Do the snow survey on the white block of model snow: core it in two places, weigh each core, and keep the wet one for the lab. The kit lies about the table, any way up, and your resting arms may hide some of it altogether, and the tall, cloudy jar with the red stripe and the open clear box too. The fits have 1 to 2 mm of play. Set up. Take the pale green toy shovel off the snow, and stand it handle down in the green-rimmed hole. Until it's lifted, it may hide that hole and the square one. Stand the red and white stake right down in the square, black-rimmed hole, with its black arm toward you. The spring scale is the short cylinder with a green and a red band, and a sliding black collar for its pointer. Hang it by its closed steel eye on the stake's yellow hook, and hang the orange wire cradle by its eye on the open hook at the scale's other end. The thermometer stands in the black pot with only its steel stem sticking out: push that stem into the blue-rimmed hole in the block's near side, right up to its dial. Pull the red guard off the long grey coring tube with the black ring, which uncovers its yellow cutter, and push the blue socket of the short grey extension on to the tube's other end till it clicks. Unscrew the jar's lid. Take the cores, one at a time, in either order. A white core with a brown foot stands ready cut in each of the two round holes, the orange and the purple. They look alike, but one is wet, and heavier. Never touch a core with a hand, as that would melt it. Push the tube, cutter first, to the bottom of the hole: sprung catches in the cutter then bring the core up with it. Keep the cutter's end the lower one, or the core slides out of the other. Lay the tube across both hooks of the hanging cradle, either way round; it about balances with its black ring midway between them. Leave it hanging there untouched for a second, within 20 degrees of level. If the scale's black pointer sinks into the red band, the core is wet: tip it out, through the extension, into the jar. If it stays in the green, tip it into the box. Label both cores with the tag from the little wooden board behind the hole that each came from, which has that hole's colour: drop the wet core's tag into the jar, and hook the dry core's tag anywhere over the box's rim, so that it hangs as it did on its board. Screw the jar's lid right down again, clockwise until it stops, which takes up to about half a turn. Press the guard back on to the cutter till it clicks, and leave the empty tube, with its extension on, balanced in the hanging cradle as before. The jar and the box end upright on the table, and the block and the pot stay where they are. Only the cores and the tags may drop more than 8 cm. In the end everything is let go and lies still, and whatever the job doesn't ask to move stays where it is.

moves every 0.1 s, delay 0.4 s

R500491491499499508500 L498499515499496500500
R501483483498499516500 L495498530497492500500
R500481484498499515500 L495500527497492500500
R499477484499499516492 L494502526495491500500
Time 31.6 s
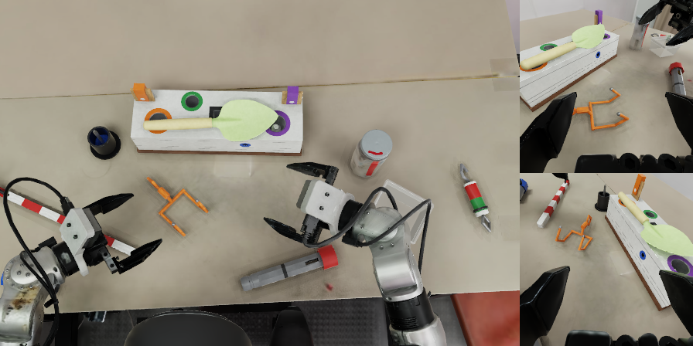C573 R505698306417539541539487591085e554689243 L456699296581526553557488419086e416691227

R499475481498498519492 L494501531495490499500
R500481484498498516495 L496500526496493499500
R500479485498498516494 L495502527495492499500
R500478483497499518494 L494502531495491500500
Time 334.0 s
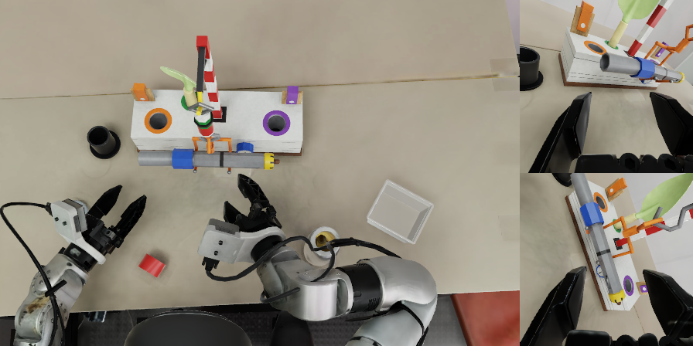C573 R488692306458540581535424555053e545677268 L447706309552516584580456459056e420694223

R491519513506506484500 L491497503502497502500
R493516513505505487500 L491497503501497502500
R494512511504504489500 L491497503
R496509509504503492500 L492497503
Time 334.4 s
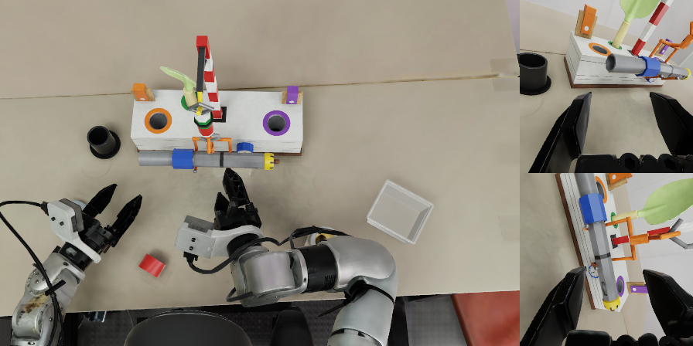C573 R483697311473537589522413544053e532678275 L446706309551516584581460458056e419693224

R496506508504502494500e487490506 L491497503
R496504507504502494500e489487507 L491497503
R495507505503502495500 L491497503
R496510504502502495500 L491497503
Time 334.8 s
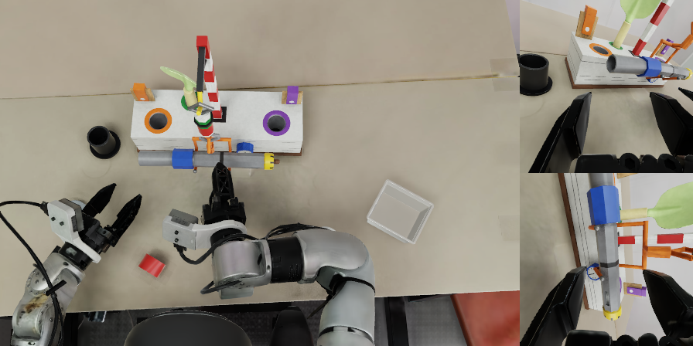C573 R481701314482537591514409539053e525677277 L446707309551516585582460458056e419693224

R496506505502501495500 L491497503
R497501504503501497500e492493503 L493498502
R498500502e495494502 L495499501
R499502499 L497500501
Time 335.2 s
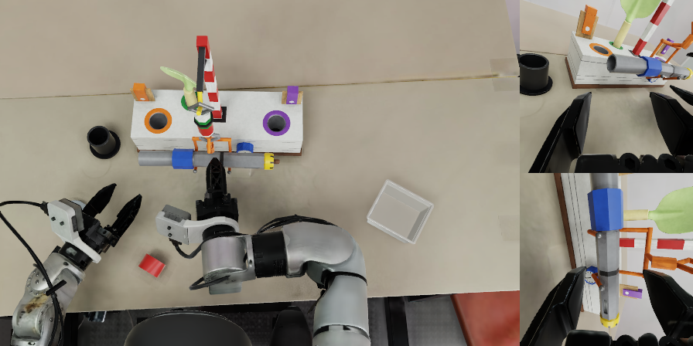C573 R480703316486534593509407535053e521674278 L446706309551516585582460459056e419693224

R499502499 L498500501
hold
hold
R498501499
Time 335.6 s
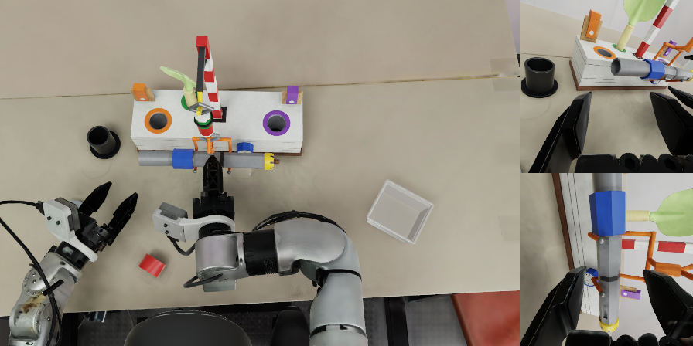C573 R479703318489532594507406533053e519673279 L444706310549516586583461459056e419693224

R498501499
hold
hold
hold
hold
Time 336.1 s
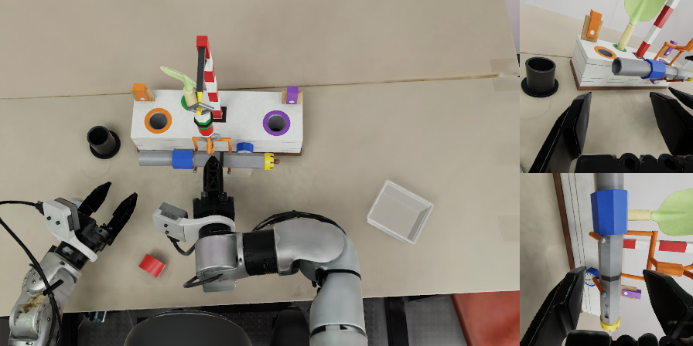C573 R479704318489532594507406533053e519673279 L444706310549516586583461460056e419693224

R498502506500498500500
R497504510501498501500
R497504512502498502500
R498504511
R500501508
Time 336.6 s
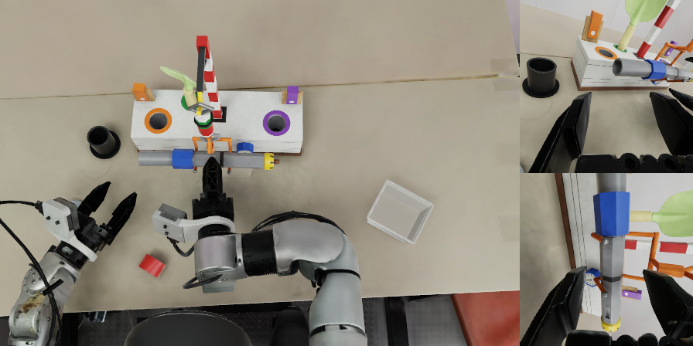C573 R479704317488532594506406533053e519673279 L444706310549516586583462460056e419693224

R500501507501499501500
R499501507
R499501509
R499501510
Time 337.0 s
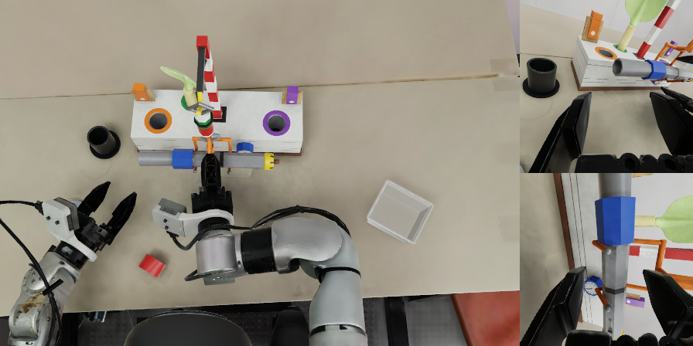C573 R478706321486531594507406533053e518671280 L444706310549516586583462460056e419693224

R499501507
R499500504
R499499502501499501460
R499498501501499501460
